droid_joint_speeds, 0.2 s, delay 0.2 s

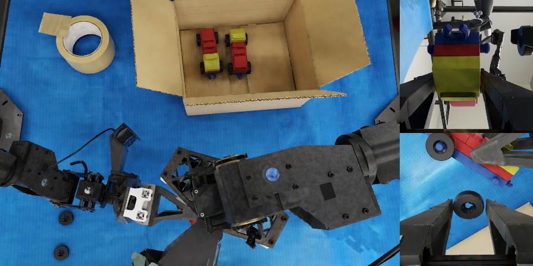R joints 16 21 -24 1 92 -43, -127 -22 213, -2 2 -100, 52 85 1, 27. L joints -24 15 47 -18 -62 -82, -148 16 146, -16 -99 -3, -1 -3 100, 31. Camera -135 11 681, 21 -2 -98, 1 -100 2

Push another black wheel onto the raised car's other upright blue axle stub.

[-0.01, 0.06, -0.05, 0.00, -0.01, -0.02, 0.71, 0.00, 0.00, 0.01, 0.00, -0.01, 0.00, 0.73]
